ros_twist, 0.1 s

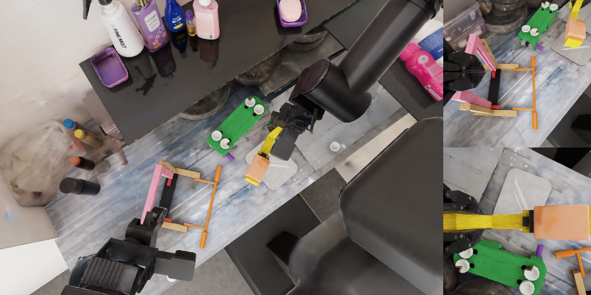R 284 -128 151, 11 3 -99, 87 48 12, 24. L 263 298 250, 29 -30 -91, -63 66 -42, 0. Camera 188 155 950, 18 -12 -98, -56 -83 0

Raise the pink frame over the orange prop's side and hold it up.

right_twist: {linear: {x: 0.037, y: 0.156, z: 0.001}, angular: {x: 0.33, y: -0.16, z: 0.42}}
right_gripper: {position: 0.000}
left_twist: {linear: {x: 0.000, y: 0.000, z: 0.000}, angular: {x: 0.00, y: 0.00, z: 0.00}}
left_gripper: {position: 0.000}
